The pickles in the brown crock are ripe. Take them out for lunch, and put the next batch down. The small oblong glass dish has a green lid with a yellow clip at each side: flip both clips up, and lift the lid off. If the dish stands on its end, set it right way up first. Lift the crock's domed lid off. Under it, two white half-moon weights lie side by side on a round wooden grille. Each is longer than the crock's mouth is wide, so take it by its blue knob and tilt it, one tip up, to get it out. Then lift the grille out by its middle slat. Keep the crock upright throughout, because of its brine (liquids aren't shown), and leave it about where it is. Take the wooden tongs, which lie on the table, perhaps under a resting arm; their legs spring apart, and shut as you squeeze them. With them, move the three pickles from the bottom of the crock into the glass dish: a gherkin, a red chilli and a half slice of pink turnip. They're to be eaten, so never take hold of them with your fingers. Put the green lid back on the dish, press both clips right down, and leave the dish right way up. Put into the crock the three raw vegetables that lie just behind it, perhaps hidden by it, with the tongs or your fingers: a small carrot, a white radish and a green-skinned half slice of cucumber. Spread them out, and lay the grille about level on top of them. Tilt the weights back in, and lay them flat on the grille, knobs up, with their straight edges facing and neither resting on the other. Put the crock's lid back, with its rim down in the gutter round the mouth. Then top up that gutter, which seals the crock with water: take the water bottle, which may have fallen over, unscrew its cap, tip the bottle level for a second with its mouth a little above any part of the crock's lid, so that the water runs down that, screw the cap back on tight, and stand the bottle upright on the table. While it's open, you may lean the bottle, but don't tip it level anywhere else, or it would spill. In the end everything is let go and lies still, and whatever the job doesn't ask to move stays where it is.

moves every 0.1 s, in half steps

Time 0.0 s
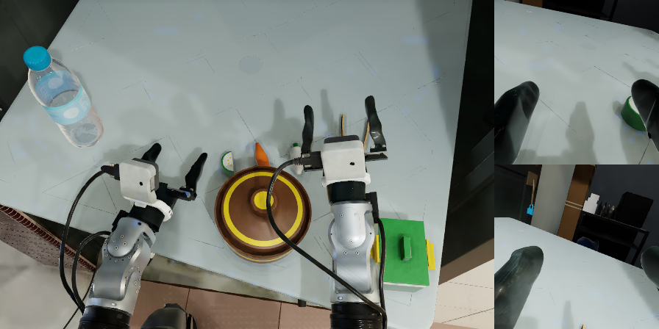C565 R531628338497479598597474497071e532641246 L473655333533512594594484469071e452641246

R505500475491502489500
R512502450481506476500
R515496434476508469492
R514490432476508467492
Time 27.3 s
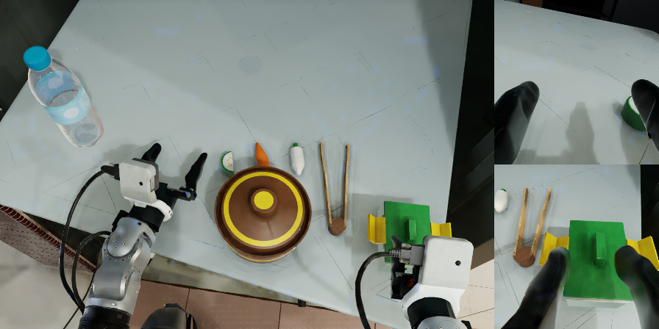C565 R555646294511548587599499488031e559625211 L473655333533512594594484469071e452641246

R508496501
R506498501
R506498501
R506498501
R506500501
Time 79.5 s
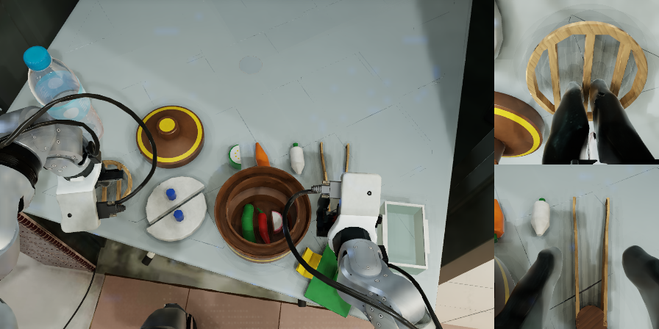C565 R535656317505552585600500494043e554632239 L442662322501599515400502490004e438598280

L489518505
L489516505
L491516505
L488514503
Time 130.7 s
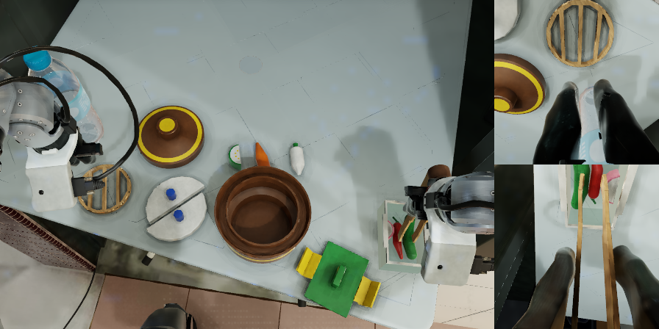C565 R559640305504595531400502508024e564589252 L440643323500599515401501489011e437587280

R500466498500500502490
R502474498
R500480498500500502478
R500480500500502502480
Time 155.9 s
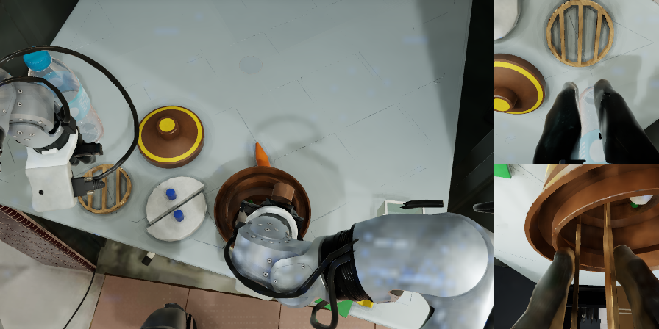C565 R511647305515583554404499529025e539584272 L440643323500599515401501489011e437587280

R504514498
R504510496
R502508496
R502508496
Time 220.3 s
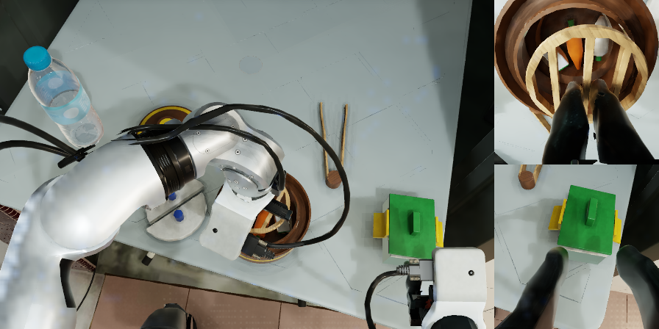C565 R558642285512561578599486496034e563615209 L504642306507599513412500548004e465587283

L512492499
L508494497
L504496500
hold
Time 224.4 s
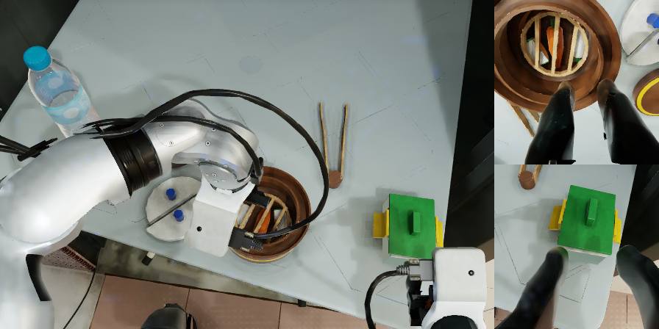C565 R558642285512561578599486496034e563615209 L496638307506599513405501531018e456585283

L453478497491462493507
L450488500489460493505
L448500500489460493505
L446508500489460493500
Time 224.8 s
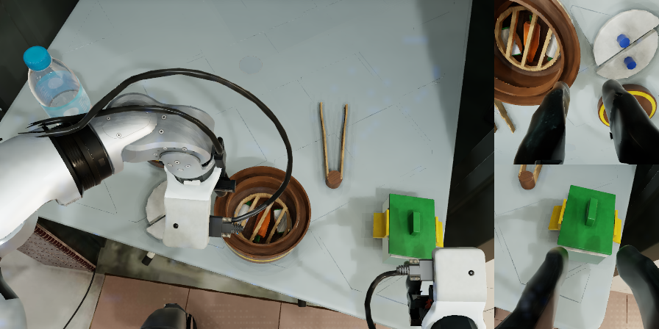C565 R558642285512561578599486496034e563615209 L485637308506599509400505507025e447584282

L452530500491464495500
L460548501493468495500
L468550504496474496500
L475544507498480498500
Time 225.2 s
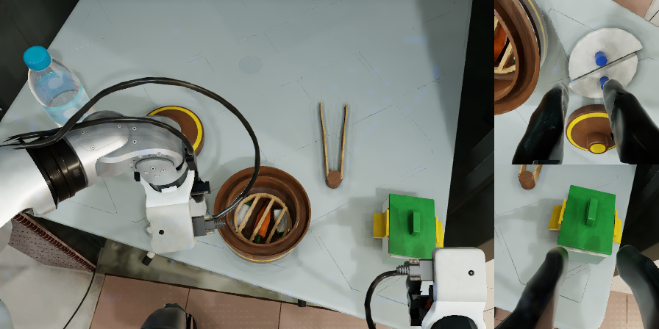C565 R558642285512561578599486496034e563615209 L478645308506600504401506488026e441587281

L483534506500486498500
L485528508500488498500
L487522508502490498500
L491518507502490498500
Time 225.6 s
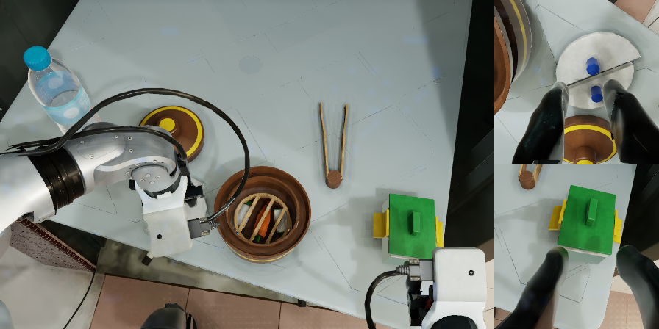C565 R558642285512561578599486496034e563615209 L475651308506600504402507482026e440590281

L493514505502492498500
L494512505500494498500
L494512505
L493512505500494498500
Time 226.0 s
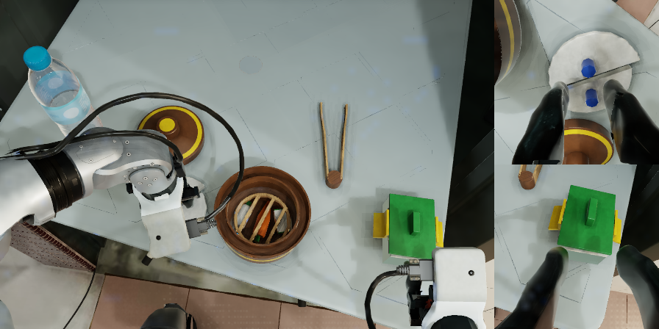C565 R558642285512561578599486496034e563615209 L474654308506600504403507478026e439591281

L496510502
L498504504
L500500504
hold
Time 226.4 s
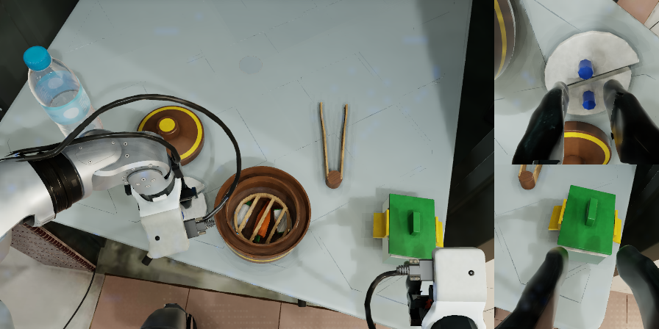C565 R558642285512561578599486496034e563615209 L473655309507600503403507477026e439592281

hold
L502498502
hold
hold
L502498502
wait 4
L498516502
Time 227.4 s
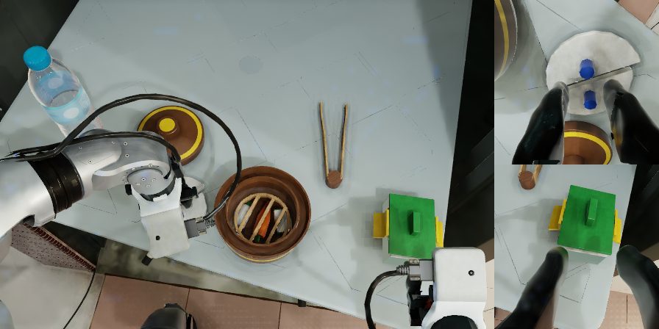C565 R558642285512561578599486496034e563615209 L473655309507600504403508477026e439592281

L498530504
L495534507
L494530505
L494524503
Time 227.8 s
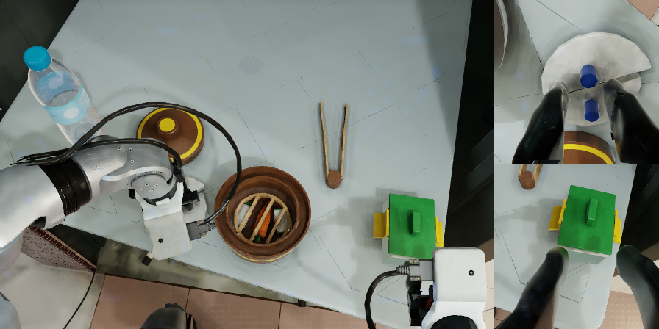C565 R558642285512561578599486496034e563615209 L473661309508600504403508477026e440595281

L496520500
L496518500
L498518500
L498514500
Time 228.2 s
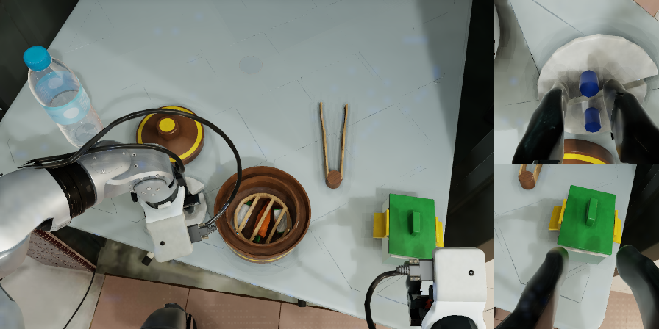C565 R558642285512561578599486496034e563615209 L473664309508600504403508477026e441597281

L496514500
L496514500
L496510498500502502475
L498506498500502502475
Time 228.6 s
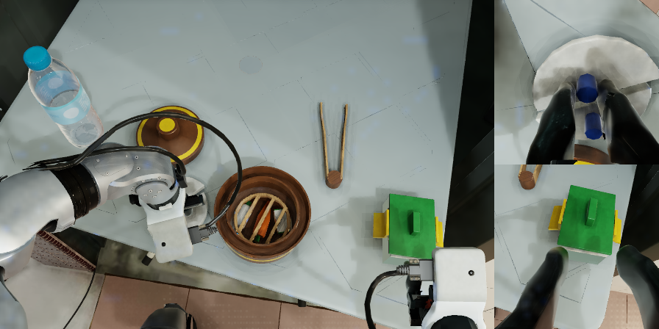C565 R558642285512561578599486496034e563615209 L473665310508600504403508477016e442598281

L498502498500500502486
L496504498500500502486
L496504498500500502486
L496502498
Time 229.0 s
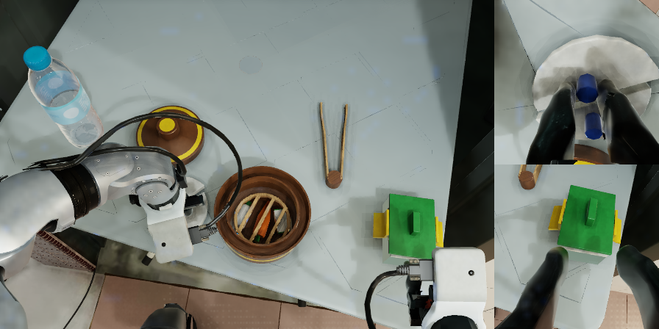C565 R558642285512561578599486496034e563615209 L473665310507600504403508477016e442598281

L496502498
L496502498
L496504498
L496502500
L496502500
L496502498
L498504498
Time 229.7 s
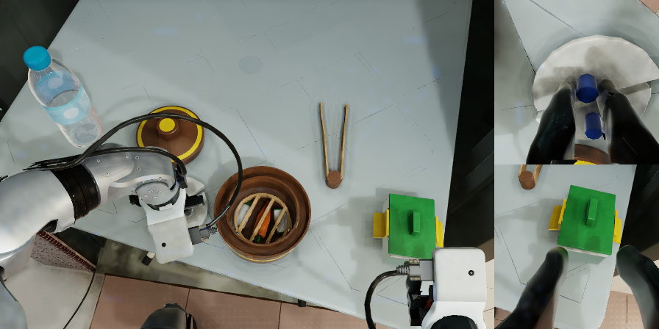C565 R558642285512561578599486496034e563615209 L473665310507600504403508477016e441597281

L498460498502500498490
L498416498504498496490
L505384493507496491490
L515378492509496487490
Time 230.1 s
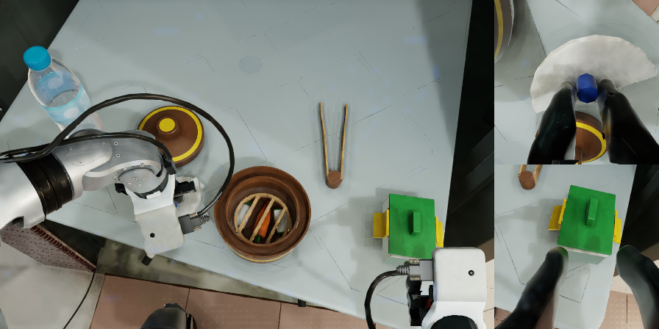C565 R558642285512561578599486496034e563615209 L471651310509599509404511475015e436590279

L519378490510494485490
L521378490512492483490
L543390485516490478490
L562402483519488476490
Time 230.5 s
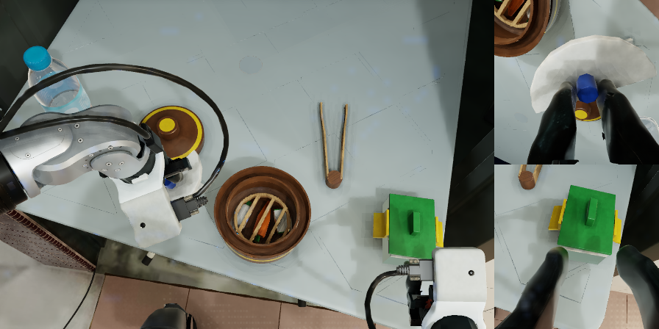C565 R558642285512561578599486496034e563615209 L474633310516597518406521472015e431581275

L580440479521488475490
L582468480520488478490e513500509
L579488483518488480490e522510518
L579490487522488479490
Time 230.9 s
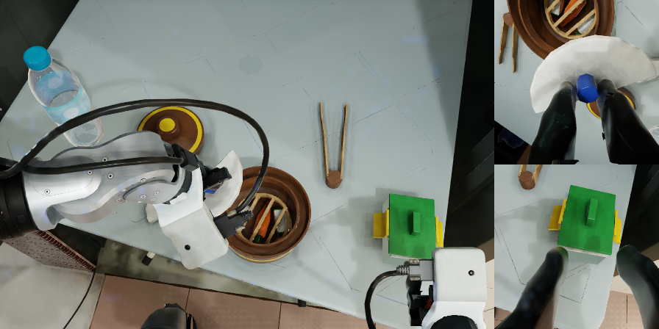C565 R558642285512561578599486496034e563615209 L490626305528591530413537469015e434580276

L574490492522486479490
L566492492520488482490
L546490499517490486490
L536494502518490486490
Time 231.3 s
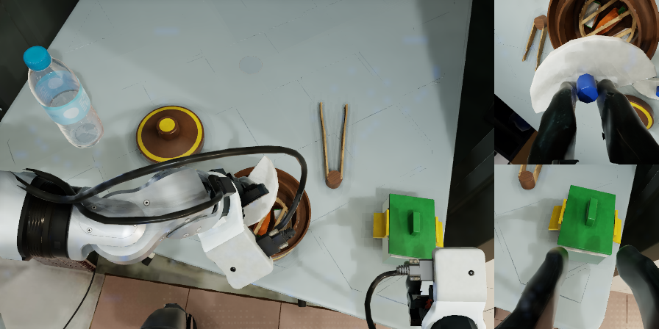C565 R558642285512561578599486496034e563615209 L500627303534585540418548467015e441581280

L532500502518490484490
L530502501518492486490
L522502501515492488490
L516500502511494491490
